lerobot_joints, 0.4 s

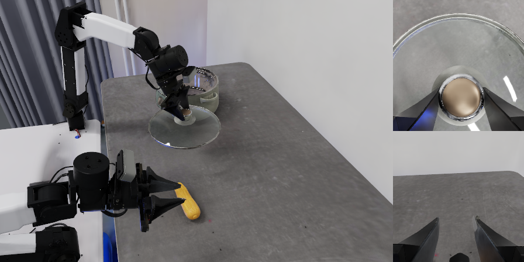R joints 9 24 18 -4 10 6, 270 -290 200, 97 -3 -22, -5 -100 -6, 35. L joints -34 100 89 -49 -1 0, 366 62 157, 37 -25 -89, -55 -84 1, 45. Camera 199 -708 692, 21 77 -61, 97 -26 0
{"right_j1.pos": 8.8, "right_j2.pos": 23.8, "right_j3.pos": 18.0, "right_j4.pos": -4.3, "right_j5.pos": 10.3, "right_j6.pos": 5.6, "right_grip.pos": 40, "left_j1.pos": -34.3, "left_j2.pos": 99.9, "left_j3.pos": 88.6, "left_j4.pos": -49.3, "left_j5.pos": -1.0, "left_j6.pos": -0.2, "left_grip.pos": 51}

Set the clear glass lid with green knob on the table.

{"right_j1.pos": -1.9, "right_j2.pos": 18.7, "right_j3.pos": 17.7, "right_j4.pos": -8.0, "right_j5.pos": 0.4, "right_j6.pos": 0.3, "right_grip.pos": 40, "left_j1.pos": -34.2, "left_j2.pos": 100.2, "left_j3.pos": 77.8, "left_j4.pos": -35.1, "left_j5.pos": -1.1, "left_j6.pos": 0.1, "left_grip.pos": 0}
